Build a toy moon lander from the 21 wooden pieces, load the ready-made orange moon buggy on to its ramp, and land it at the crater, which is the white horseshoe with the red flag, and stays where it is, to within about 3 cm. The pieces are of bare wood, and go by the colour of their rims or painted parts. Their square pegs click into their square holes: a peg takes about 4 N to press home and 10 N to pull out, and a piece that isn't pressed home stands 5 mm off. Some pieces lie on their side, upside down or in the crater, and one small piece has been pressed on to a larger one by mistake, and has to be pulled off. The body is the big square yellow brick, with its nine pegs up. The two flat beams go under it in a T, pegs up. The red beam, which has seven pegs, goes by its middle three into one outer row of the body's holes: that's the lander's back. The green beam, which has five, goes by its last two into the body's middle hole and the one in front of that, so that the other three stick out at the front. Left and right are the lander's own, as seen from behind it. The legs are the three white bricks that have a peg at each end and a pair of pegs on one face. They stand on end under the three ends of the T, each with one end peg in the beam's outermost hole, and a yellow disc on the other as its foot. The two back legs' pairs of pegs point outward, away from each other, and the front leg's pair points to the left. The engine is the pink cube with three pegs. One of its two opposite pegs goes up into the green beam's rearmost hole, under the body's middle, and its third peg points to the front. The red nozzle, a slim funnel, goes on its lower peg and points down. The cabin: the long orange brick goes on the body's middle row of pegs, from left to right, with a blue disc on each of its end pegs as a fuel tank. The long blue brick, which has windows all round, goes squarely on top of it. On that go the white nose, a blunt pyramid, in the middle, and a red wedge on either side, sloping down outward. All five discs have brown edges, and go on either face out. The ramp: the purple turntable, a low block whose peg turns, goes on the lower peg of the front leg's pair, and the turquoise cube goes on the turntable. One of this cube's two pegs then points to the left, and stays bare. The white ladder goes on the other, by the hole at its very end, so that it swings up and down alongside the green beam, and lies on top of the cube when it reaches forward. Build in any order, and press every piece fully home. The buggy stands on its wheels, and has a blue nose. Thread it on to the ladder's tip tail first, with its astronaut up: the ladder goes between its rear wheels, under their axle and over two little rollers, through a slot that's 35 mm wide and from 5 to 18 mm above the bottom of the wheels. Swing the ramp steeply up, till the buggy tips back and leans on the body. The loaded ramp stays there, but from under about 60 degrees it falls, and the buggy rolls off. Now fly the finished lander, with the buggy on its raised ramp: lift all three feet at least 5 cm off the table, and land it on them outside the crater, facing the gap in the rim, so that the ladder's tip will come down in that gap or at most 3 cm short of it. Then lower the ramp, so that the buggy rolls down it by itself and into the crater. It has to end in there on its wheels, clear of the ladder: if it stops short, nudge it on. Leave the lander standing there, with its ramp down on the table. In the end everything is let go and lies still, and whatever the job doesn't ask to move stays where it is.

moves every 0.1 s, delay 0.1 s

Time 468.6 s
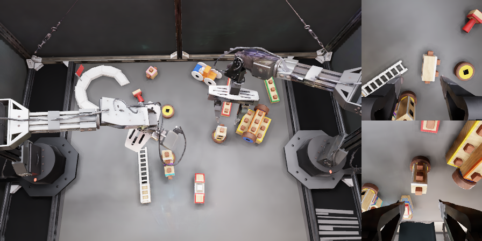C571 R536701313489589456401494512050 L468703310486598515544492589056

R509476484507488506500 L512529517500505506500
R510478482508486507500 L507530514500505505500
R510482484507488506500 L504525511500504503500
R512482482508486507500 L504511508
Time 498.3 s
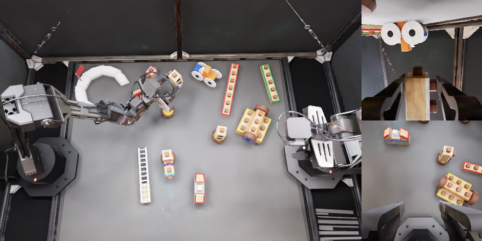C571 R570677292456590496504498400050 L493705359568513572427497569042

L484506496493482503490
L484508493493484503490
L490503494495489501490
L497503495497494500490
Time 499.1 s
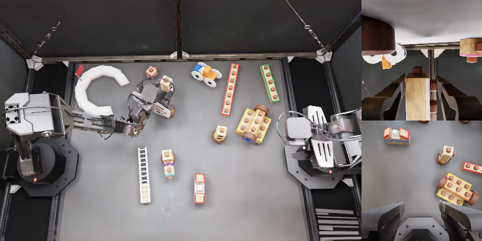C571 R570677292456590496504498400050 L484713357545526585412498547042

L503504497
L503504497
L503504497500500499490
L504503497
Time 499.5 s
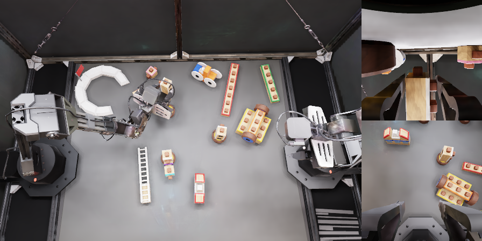C571 R570677292456590496504498400050 L484716357544527586411498546042

L504501497
L504498497
L505498497
L505497498
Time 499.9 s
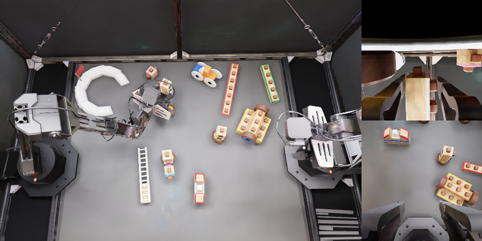C571 R570677292456590496504498400050 L484717357543528586411498546042

L505497498
L504497498
L505496498
L505497497
L505496498
L505497497
L504497497
L505497498
L504497498
L505496498
L505499497
L507501496
L507503496
L508503496
L507502497502501498490
L507503497
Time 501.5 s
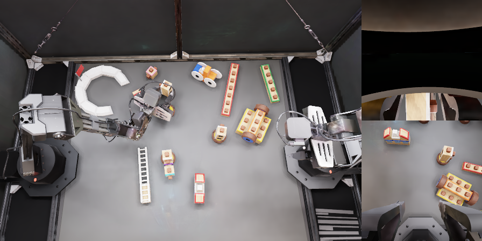C571 R570677292456590496504498400050 L484720356543528586411497546042

L507501497
L507497497
L506495498
L506495497
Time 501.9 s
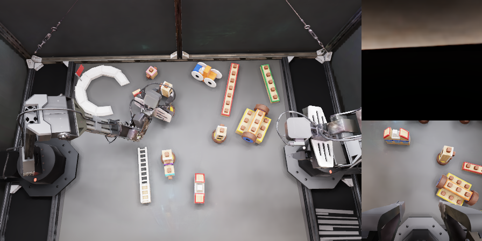C571 R570677292456590496504498400050 L484721356543527586411497546042

L506495498
L506496497
L506496498
L505497497
L506495498
L506495498
L506496498
L506495498
L505496498
L506495498
L506496498
L505496498
L505497498
L506496498
L506496498
L505496498
L506496497
L506496497
L505486500
L505474502502502498490
L513467505504507494490
L520465507506512491490
L524466507507516490490
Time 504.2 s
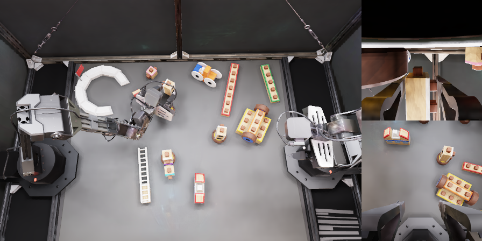C571 R570677292456590496504498400050 L487715356549523584414499551042

L526463506507518489490
L525466501507519491490
L523467499507520492490
L521470494507521493490
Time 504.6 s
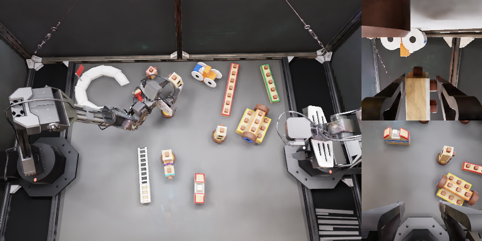C571 R570677292456590496504498400050 L495707358567512573426503567042

L519471492506521493490
L515473490506522494490
L513474489506522495490
L509477486506522497490
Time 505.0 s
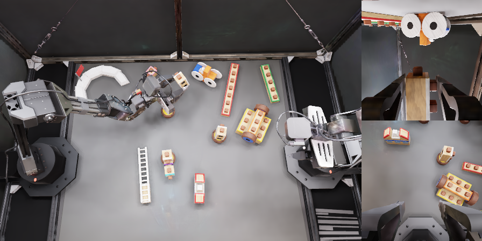C571 R570677292456590496504498400050 L500701355584505554446503584042

L505482484505522499490
L502485483505522500490
L498489483505522501490
L494492484504521503490
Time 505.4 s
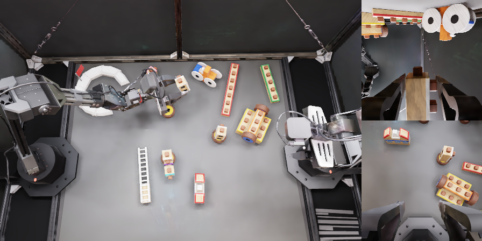C571 R570677292456590496504498400050 L501699349595505530470500595042

L491495484504521504490
L487499484504520506490
L483503485503519507490
L480506487503518508490
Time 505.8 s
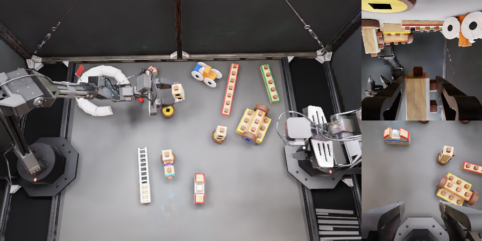C571 R570677292456590496504498400050 L497702343599513506494498600042

L479506490503516508490
L484504494503511506490
L491504498503507503490
L495505500502504501490
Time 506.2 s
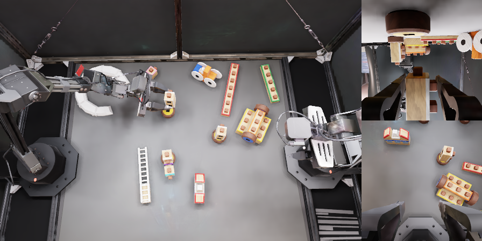C571 R570677292456590496504498400050 L491708338596524489512498599042

L498505501501503500490
L498508502500502501490
L498506503
L500505503
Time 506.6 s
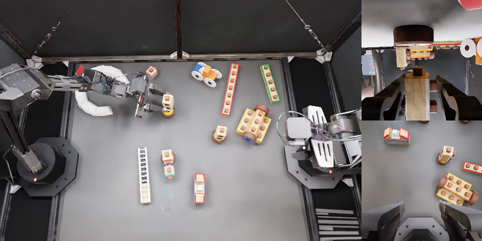C571 R570677292456590496504498400050 L489711337595526485516498599042

L500505502501501500490
L500505503
L500505503501501500490
L500502503
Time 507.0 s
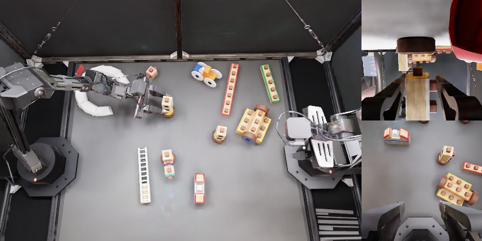C571 R570677292456590496504498400050 L488714337595528484517498598042

L501499504
L502496505
L502497504
L502496504
L502496504
L502496504
L502495505
L503496503
L503496503
L502496504
L503495504
L502496504
L503498504
L502500503
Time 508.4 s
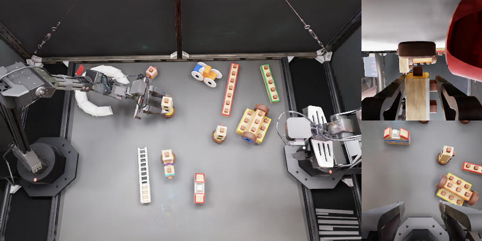C571 R570677292456590496504498400050 L488715337594528483518498598042

L502502504
L502502503501501499490
L502501504
L502498505
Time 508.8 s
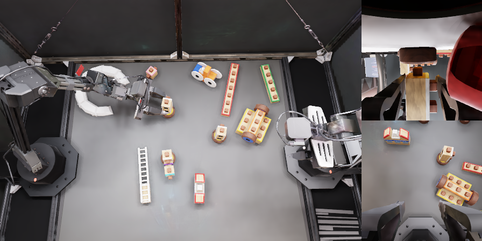C571 R570677292456590496504498400050 L488717336594529483519498598042

L503496504
L502496504
L501497503
L502496504
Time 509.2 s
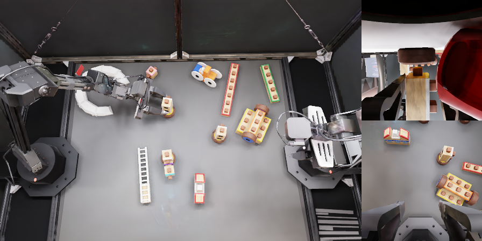C571 R570677292456590496504498400050 L488717337594529482519498598042

L501498502
L502497503
L502497503
L502498502
L502498502
L501498502
L501498502
L501497503
L501499501
L501498501
L502497502
L501498503
L501498503
hold
L502497502
L500500501499499500490
L499501500
L500502498498499500490
L500502497498500501490
L499503497
L499501497
L499501498
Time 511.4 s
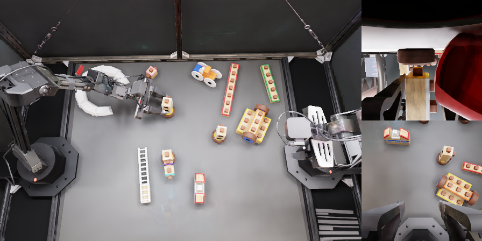C571 R570677292456590496504498400050 L488717337594529482519499598042

L499502498
L500502497
L500501498
L500501498
L499502498
L500501498
hold
L500501498
L499502499
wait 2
L500501498
L499502498
L498502497
L500502500501500500490
L502502503501500499490
L502505501
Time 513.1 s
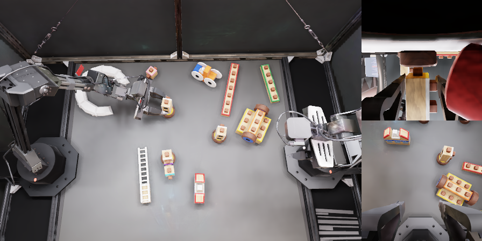C571 R570677292456590496504498400050 L488718336594529482519500598042

L502505501
L502503501
L502501500
L503498502
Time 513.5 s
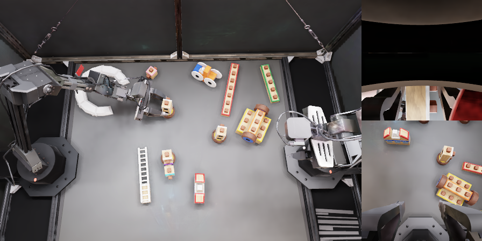C571 R570677292456590496504498400050 L488720336594529482519500598042

L502498502
L502498502
L503498502
L502498501
L502497502
L503497502
L502498501
L502498501
L502498502
L502497502
L503498501
L503497502
L502498502
L503497502
L502498501
L502498501501500499514
L503497502502500499509
L503497502502500499508
L503497501
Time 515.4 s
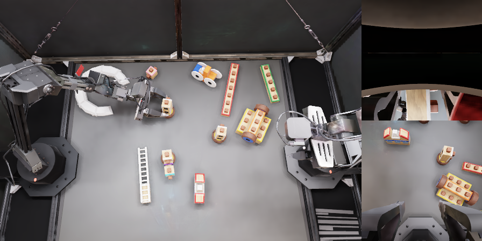C571 R570677292456590496504498400050 L488720337594529482518500598051

L502497501
L502497501
L502498501
L502499500
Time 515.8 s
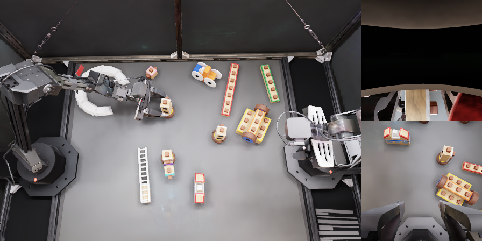C571 R570677292456590496504498400050 L488720337594529483518500598051

L502497501
L502498502
L501494500
L501490500
L501488501
L501488500
L501491499
L501493499
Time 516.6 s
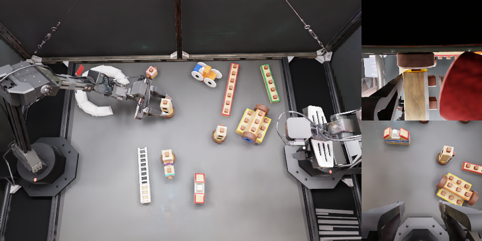C571 R570677292456590496504498400050 L488718337594529483518499598051

L501495499
L501495499
L501494499
L501495498
L502494499
L501495500
L501495498
L502494499
L501495499
L501494499
L501495499
L501495498
L501495498
L501495499
L501495498500500499460
L501495499500500499460
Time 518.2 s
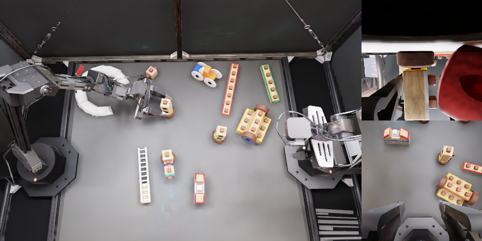C571 R570677292456590496504498400050 L488718337594529483518499598046

L501495499500500499460
L501494498500500499460
L501495498500501499460
L501495499
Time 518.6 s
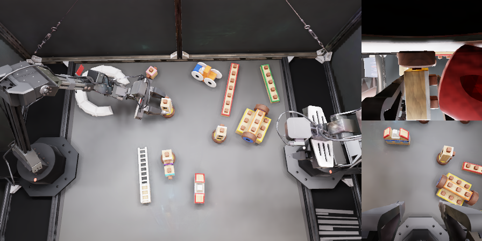C571 R570677292456590496504498400050 L488718337594529483518499598041

L501495499
L501495500
L501495500
L502494500
L502495500
L502494500
L501495500
L502495500
L501495500
L501495500
L501495501
L502495501
L501498500
L501501499500500499490
L501503501
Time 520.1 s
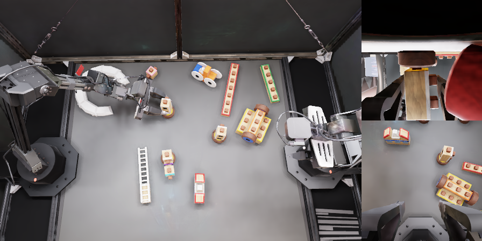C571 R570677292456590496504498400050 L488717337594529482519500598041

L502503501
L499508497501501502490
L495514494501502504490
L495514494501502504490
L494514493502503504490
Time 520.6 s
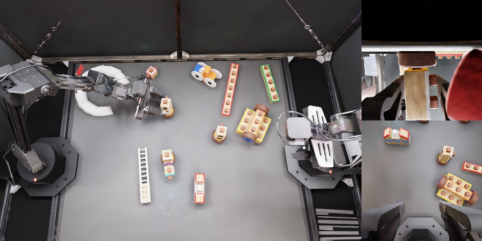C571 R570677292456590496504498400050 L488718337594528482518500598041

L493518492501503506490
L493518493501503506490
L493518492501503506490
L493517493501502505490
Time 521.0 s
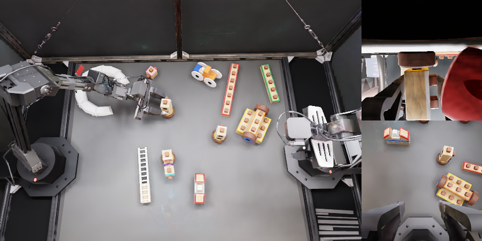C571 R570677292456590496504498400050 L488718336594529482519499598041

L493517493500502505490
L497511496500501503490
L499505499500500501490
L499506499
L499506498
L498507497
L498507497
L498506498
L498507498
L498507498
L498508498
L498507497
L498507497
L498506498
L499507497
L499505498
L498508498
L498507498
L498507498
L498506498
L499506499
L498506498
L498508497
L498507497
L501501498502500501490
L502496498503500501490
L502499498504500503490
L502500498504500503490
L497509494502502505490
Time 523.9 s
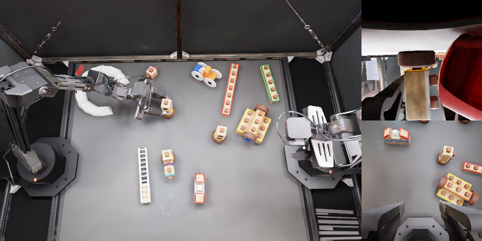C571 R570677292456590496504498400050 L488718336593532483519496598041

L493518491501503507490
L491519493501503506490
L490519494501503504490
L493514495502503505490
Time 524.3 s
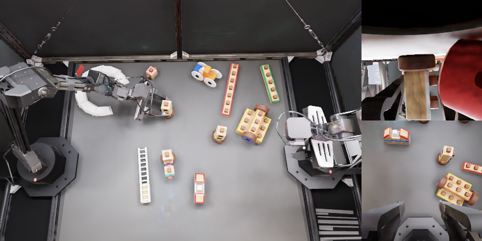C571 R570677292456590496504498400050 L488719336592535482521495598041

L497510496504503507490
L495514494503502506490
L492519492501501504490
L493517494498501504490
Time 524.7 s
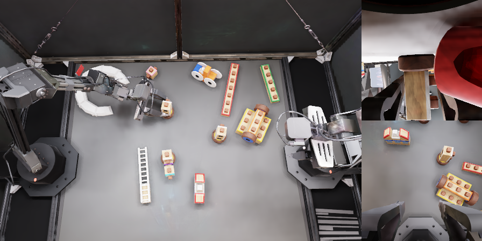C571 R570677292456590496504498400050 L488719335591537482522493597041

L495515496496501504490
L496513497498501504490
L495512496501502503490
L497509497501501502490
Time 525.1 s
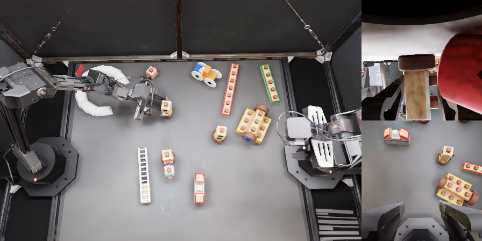C571 R570677292456590496504498400050 L488719336591536482522495597041

L500504498501500500490
L500504499
L500503499500500500490
L501502499
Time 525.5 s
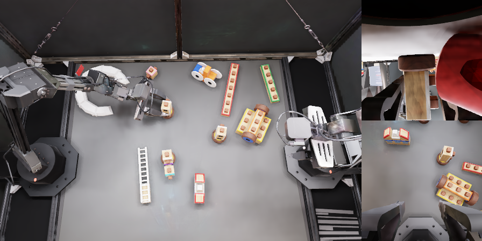C571 R570677292456590496504498400050 L488719336592536482522494597041

L500503499
L500503498
L500503499
L500504498
L500503499
L500503499
L500503499
L500503499
L500503499
L500503498
L500502499
L500502498
L500502499
L500503498
L503489499501499499490
L506477501501497497490
L514469506502492493490
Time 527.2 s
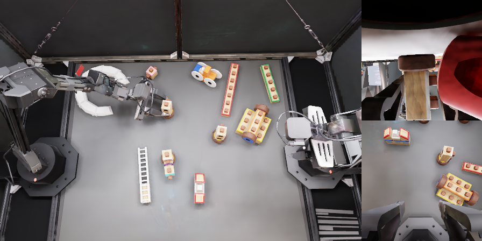C571 R570677292456590496504498400050 L488718336592535483520494598041

L522466512502488489490
L524466515503485488490
L524466518503483487490
L521467520503481488490
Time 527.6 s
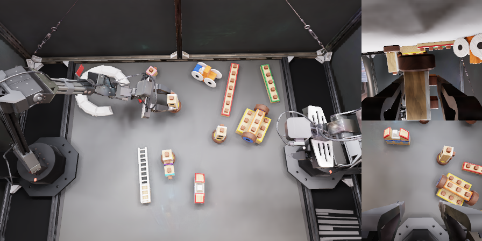C571 R570677292456590496504498400050 L495710340596526497506490599041

L518469521503481489490
L514471522502480490490
L510473522501479491490
L506475521501478492490
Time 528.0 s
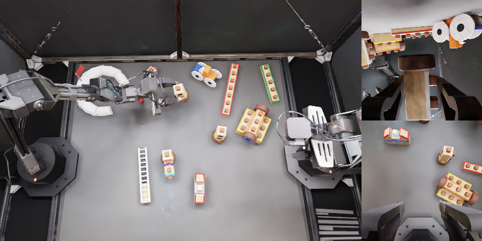C571 R570677292456590496504498400050 L500703347597515520482488598041

L503478520500478493490
L498483519499478495490
L495486519498478496490
L491489517497478498490
